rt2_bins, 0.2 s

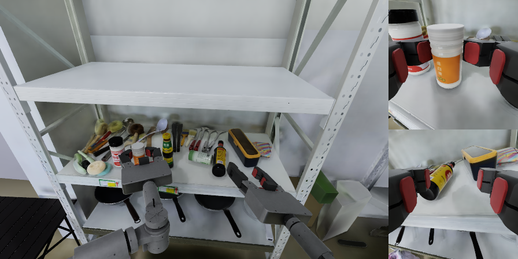R 742 -218 72, 96 21 -20, 15 -94 -31, 106. L 861 259 76, 92 35 -18, 34 -94 -8, 27. Base. Camera 130 0 623, 87 0 -50, 0 -100 1

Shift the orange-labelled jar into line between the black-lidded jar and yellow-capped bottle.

0 128 128 128 128 128 128 0 128 126 129 127 128 128 107 128 128 128
